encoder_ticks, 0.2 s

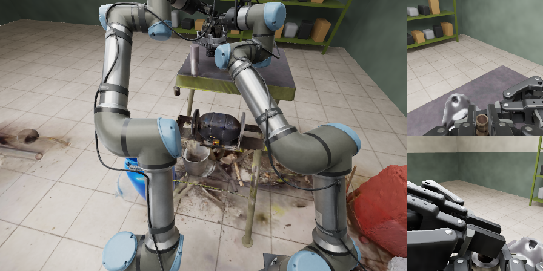R joints -60 -125 -34 -35 104 -4, 796 77 1111, 70 68 -21, 70 -71 1, 31. L joints -84 -122 -24 -69 46 26, 797 76 1132, 66 -64 -39, -70 -72 0, 15. Camera -96 37 1331, 68 5 -73, 9 -100 2
1367,626,1664,1646,3237,2005,31,1095,657,1772,1266,2573,2345,15

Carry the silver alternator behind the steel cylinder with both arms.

1373,614,1678,1645,3230,2008,0,1104,656,1767,1266,2566,2352,0
